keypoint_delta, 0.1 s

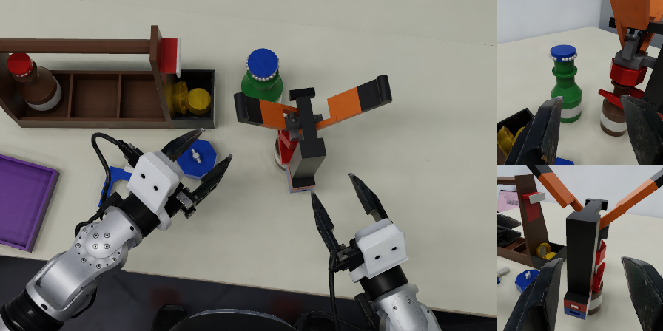R 102 802 177, -44 5 90, 90 2 43, 45. L -46 817 233, 68 14 72, 73 -2 -68, 43. Camera 967, 0 97 25, 100 0 0

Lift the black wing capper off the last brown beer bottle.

R452565477540496530564494505 L538542487507503491502501500
